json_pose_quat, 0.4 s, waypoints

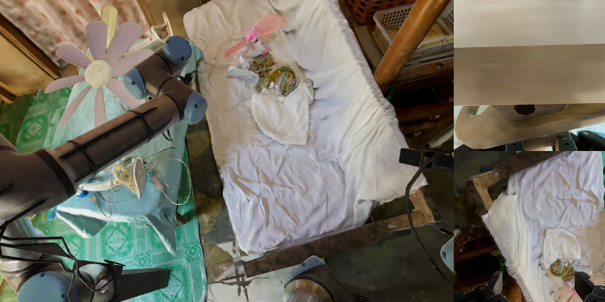R 376 -434 502, 46 2 -89, -1 100 2, 88. L 660 277 213, 9 50 -86, -98 20 1, 32. Camera 141 -98 1027, 37 10 -92, 12 -99 -6
{"right": {"position": [0.376, -0.434, 0.502], "rotation": [0.236, 0.000, 0.972, 0.011], "gripper": 0.088}, "left": {"position": [0.660, 0.277, 0.213], "rotation": [0.201, -0.607, 0.750, 0.170], "gripper": 0.032}}

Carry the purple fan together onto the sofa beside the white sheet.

{"left": {"position": [0.660, 0.266, 0.218], "rotation": [0.205, -0.599, 0.756, 0.166], "gripper": 0.000}}
